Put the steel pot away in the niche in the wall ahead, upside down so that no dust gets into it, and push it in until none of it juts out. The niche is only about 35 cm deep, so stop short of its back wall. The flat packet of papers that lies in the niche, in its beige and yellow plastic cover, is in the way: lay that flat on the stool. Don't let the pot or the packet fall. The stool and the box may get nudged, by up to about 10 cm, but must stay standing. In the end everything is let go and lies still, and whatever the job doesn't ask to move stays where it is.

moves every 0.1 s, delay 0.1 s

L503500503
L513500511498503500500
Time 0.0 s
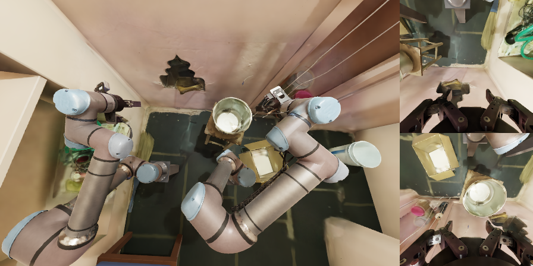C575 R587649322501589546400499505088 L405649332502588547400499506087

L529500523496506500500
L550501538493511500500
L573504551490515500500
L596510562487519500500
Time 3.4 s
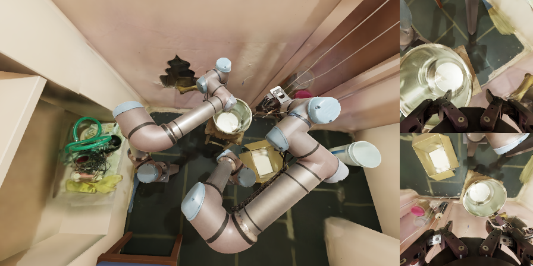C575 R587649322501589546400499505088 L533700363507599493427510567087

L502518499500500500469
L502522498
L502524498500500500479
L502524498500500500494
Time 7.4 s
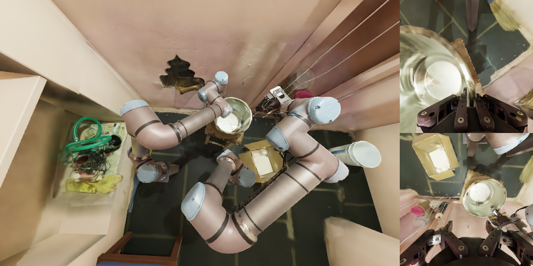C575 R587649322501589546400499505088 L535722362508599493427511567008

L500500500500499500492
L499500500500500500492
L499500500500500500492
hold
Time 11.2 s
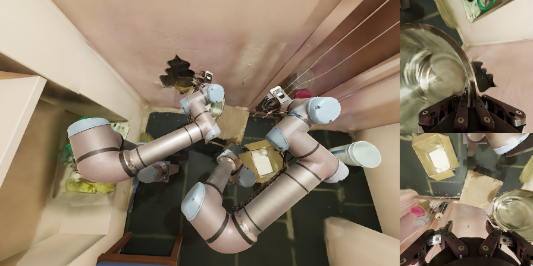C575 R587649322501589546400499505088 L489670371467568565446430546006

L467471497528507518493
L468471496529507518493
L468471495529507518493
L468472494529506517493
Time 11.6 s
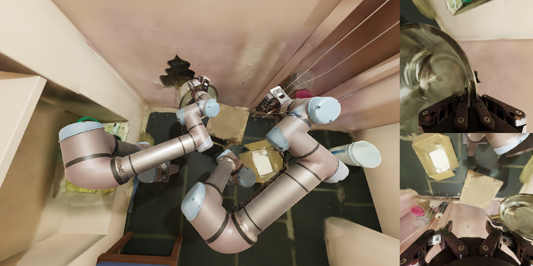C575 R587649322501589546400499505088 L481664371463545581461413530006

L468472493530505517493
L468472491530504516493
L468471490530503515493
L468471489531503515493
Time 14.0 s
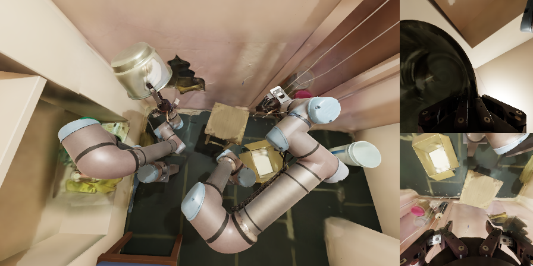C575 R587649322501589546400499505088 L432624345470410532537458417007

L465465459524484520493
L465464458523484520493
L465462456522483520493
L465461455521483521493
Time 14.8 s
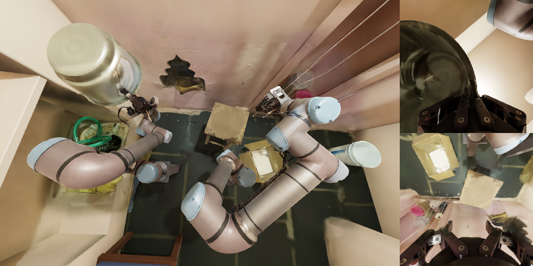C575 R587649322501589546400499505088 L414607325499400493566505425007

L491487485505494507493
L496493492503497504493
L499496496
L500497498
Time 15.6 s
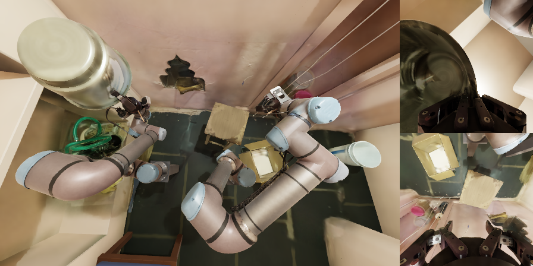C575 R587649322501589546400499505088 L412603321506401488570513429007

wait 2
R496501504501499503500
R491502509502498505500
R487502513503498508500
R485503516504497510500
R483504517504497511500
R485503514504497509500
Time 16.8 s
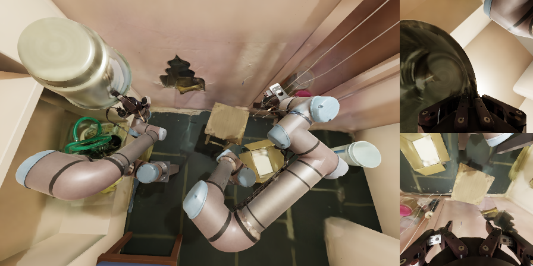C575 R581650328488585551401486500088 L412603321506401488570513429007

R483503516503496512500
R483503517503496512500
R483503517503495513500
R482504517503495514500
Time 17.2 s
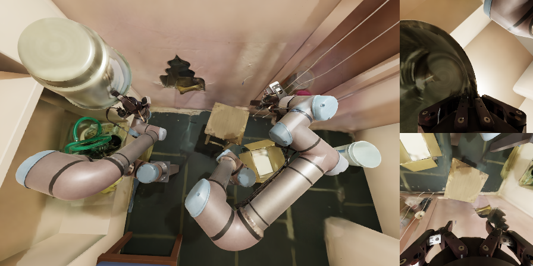C575 R577651333477582553403475496088 L412603321506401488570513429007

R482504517503494515500
R486503514502496512500
R486503514502496512500
R486503514502496513500
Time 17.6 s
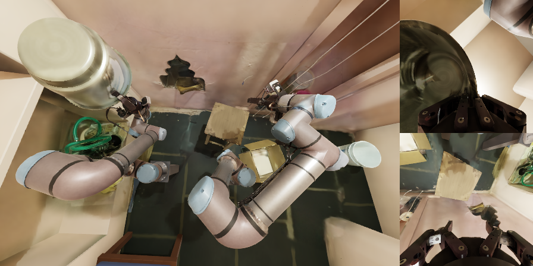C575 R573651337465577554407465491088 L412603321506401488570513429007

R484503516503495515500
R485503515503495514500
R484503516503495516500
R484503516503495517500
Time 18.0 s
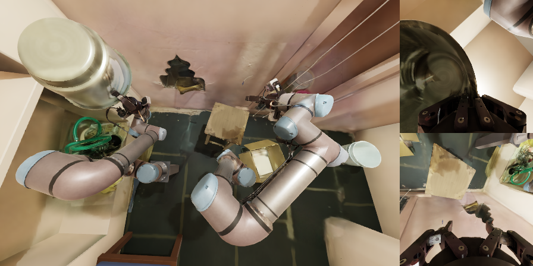C575 R569652340455571554412454486088 L412603321506401488570513429007

R483503517503495518500
R486502513502497515500
R486502514503497516500
R486502514504497518500
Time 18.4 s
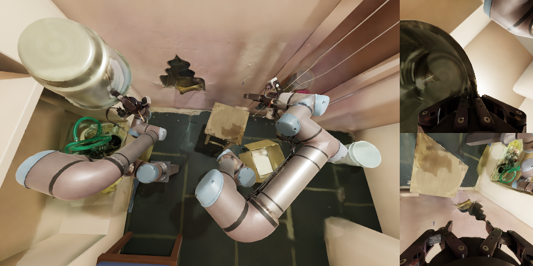C575 R566652344444563554420443482088 L412603321506401488570513429007

R485502514504497518500
R485502516505498521500
R484502517506499523500
R486502515505500521500
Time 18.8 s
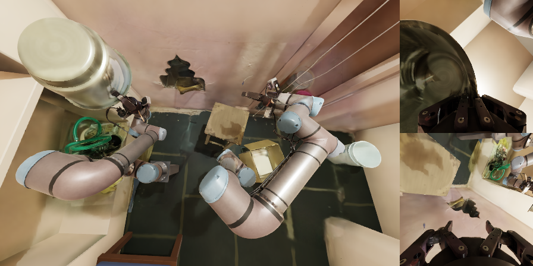C575 R562653348433551555430432478088 L412603321506401488570513429007

R486502515506501522500
R486502516507503524500
R489501513506503519500
R488501513507505521500
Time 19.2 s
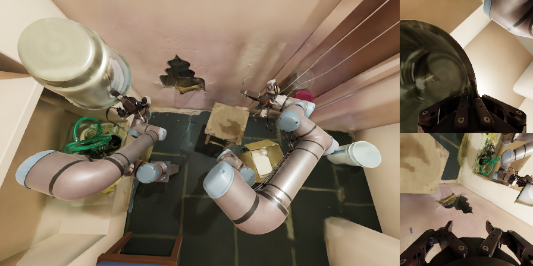C575 R558653351426534558444422474088 L412603321506401488570513429007

R488501514508507522500
R487502515509509525500
R486502516510511526500
R487502516510514527500
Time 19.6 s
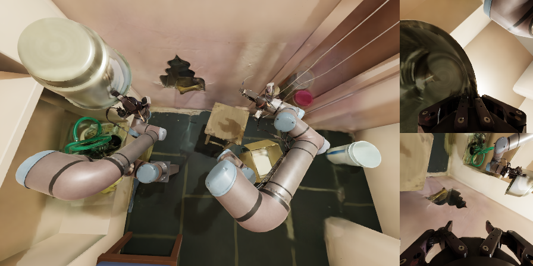C575 R555653355425515564457414471088 L412603321506401488570513429007

R487503516510516526500
R488503516509518525500
R488504516508519525500
R487503515507520523500
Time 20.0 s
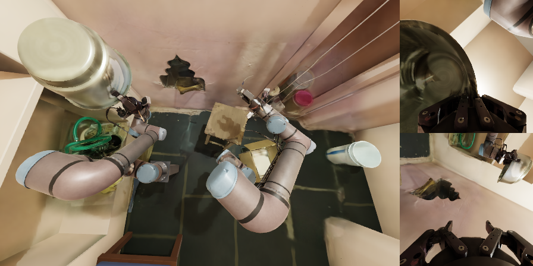C575 R552654359433494574472409468088 L412603321506401488570513429007

R488503515506520521500
R488504514504520519500
R489505514503520518500
R489506514502519516500
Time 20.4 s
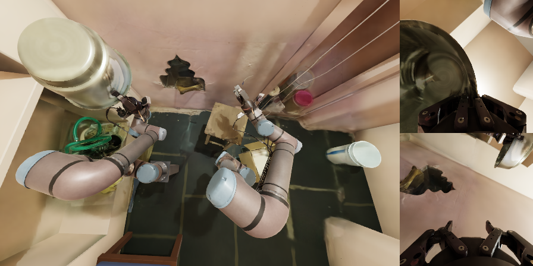C575 R549654363448479583483407466088 L412603321506401488570513429007

R489506513501519515500
R492506510500514511500
R492506509500513509500
R492505509499512508500
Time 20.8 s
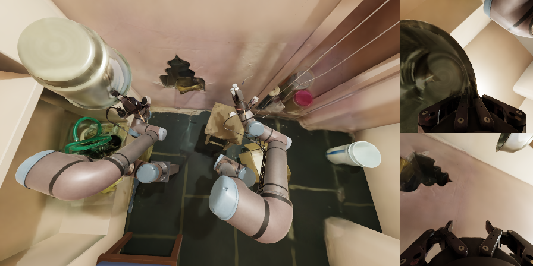C575 R547655366464473589489406467088 L412603321506401488570513429007

R493505508499511507500
R493504508499511507500
R493504508499510506500
R493503508499510506500
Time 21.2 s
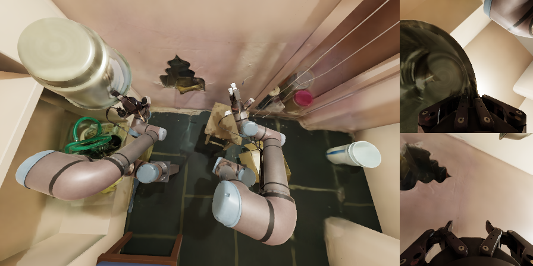C575 R545656368474471592492406468088 L412603321506401488570513429007

R494502507499508505500
R494502506500508505500
R495502506500507504500
R495502505500506504500
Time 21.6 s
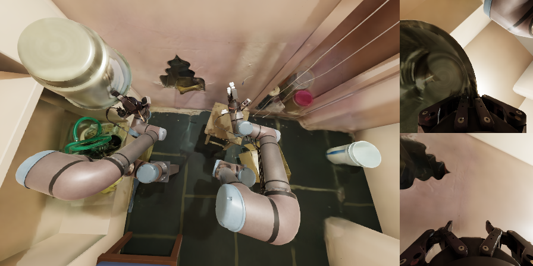C575 R544656369482471594494405469088 L412603321506401488570513429007

R496501505500506504500
R496501505500505503500
R496501504500505503500
R497501504500504502500
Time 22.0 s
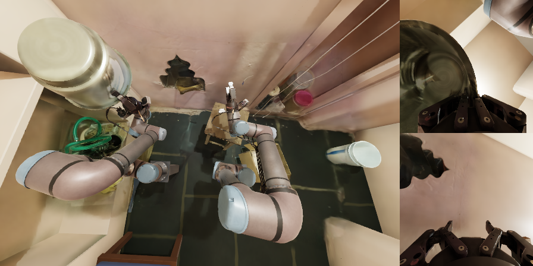C575 R543657371487470595495405469088 L412603321506401488570513429007

R497501503500504502500
R497501503500503502500
R497500503500503502500
R497500503500503502500
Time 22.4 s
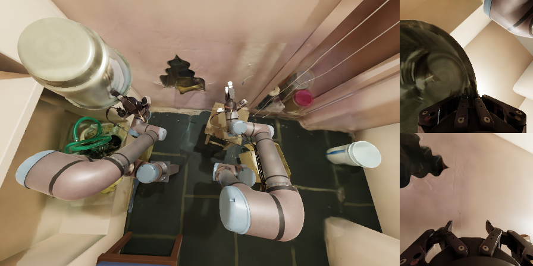C575 R542657371490470595496405469088 L412603321506401488570513429007

R497500503500504502500
R497501503500504502500
R497501503500504503500
R497501503500503503500
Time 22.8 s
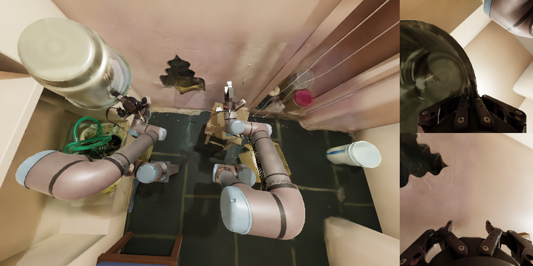C575 R541657372494470595497405470088 L412603321506401488570513429007

R497501503500503503500
R498500503500503502500
R498500503
R499500502
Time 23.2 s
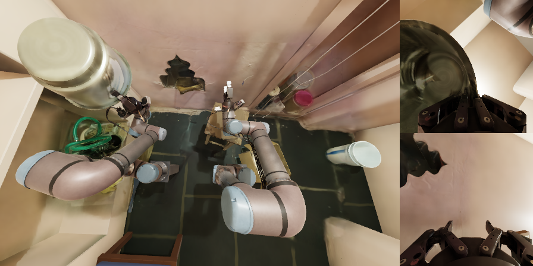C575 R541657373497470595498405470088 L412603321506401488570513429007

hold
hold
hold
hold
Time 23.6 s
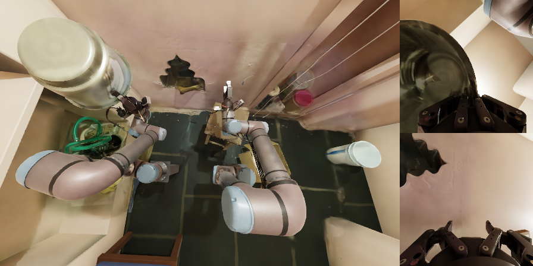C575 R541657373498470595498405470088 L412603321506401488570513429007

hold
R499500503
R496503511499499500500
R490506523498499501500
R483512538497498501500
R473520554495498502500
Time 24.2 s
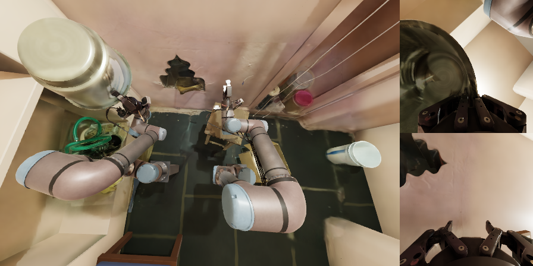C575 R539658376497470595498405470088 L412603321506401488570513429007

R463531569494497502500
R451544581493497502500
R439559590492497502500
R425575594491496502500
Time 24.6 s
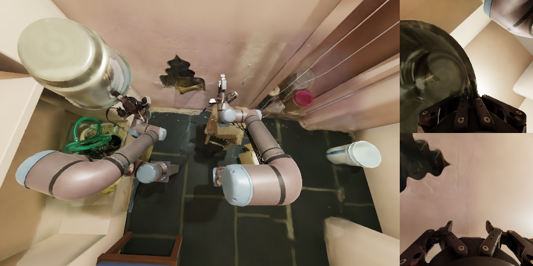C575 R530666394496475597501403475088 L412603321506401488570513429007

R439563572493497502500
R429577570493497501500
R419593567492497501500
R434577551494497501500
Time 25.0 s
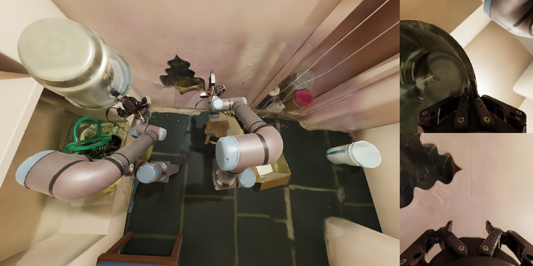C575 R514683413493481598503402481088 L412603321506401488570513429007

R422595550493497500500
R413611545493497500500
R429592533494497500500
R419609528493497499500
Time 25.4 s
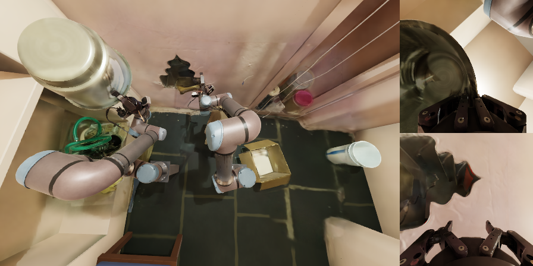C575 R495706426491487599504401487088 L412603321506401488570513429007

R441582517495498499500
R431600513494498499500
R424616506494498498500
R438596502495498499500
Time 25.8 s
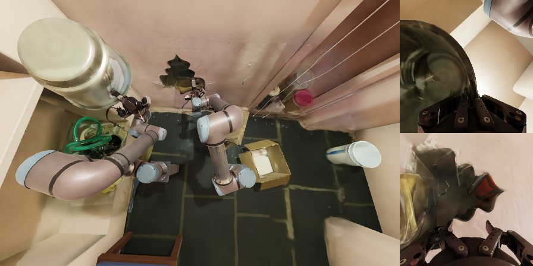C575 R479728431489491599503400492088 L412603321506401488570513429007

R434607495495498498500
R435611488495497498500
R450588489496498498500
R451590485496498498500
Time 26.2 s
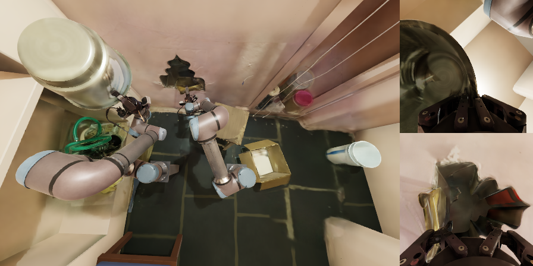C575 R463754430487496599502400496088 L412603321506401488570513429007

R457584482496498498500
R462577481496498498500
R470562484497499499500
R480542488
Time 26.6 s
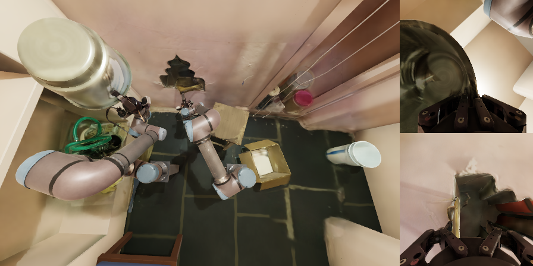C575 R453773427486499599500400499088 L412603321506401488570513429007

R489526493
R495514496
R498507498
R499504499
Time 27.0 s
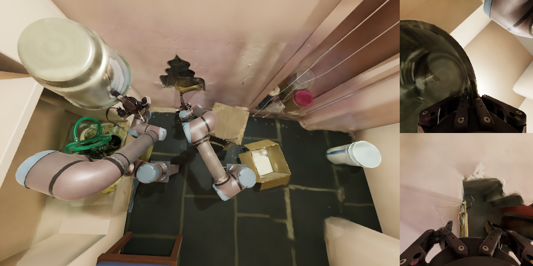C575 R450779425486500599500400500088 L412603321506401488570513429007

R500502499
hold
hold
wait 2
R501503505500503500472
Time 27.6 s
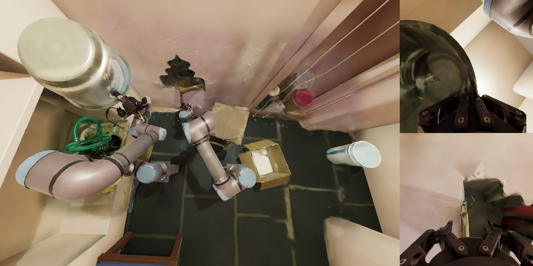C575 R450779425486500599500400500088 L412603321506401488570513429007

R501505511500506500472
R501507515500508500472
R500508519500510500490
R500509521500511500485
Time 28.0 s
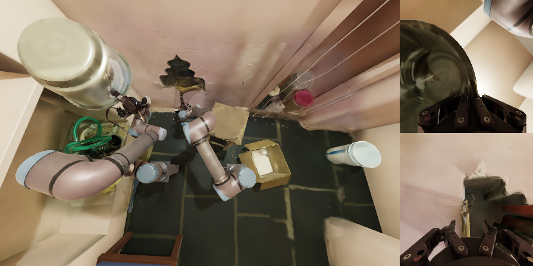C575 R450781427490500600500400500061 L412603321506401488570513429007

R500509521500511500500
R500507521500509500500
R500506520500508500500
R500504520500506500500
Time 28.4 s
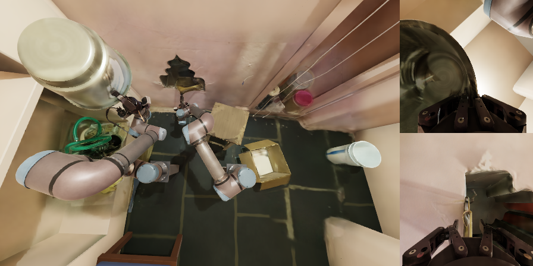C575 R450783432499501600500400501060 L412603321506401488570513429007

R500503519500504500500
R500501518
R500500516
R501500515
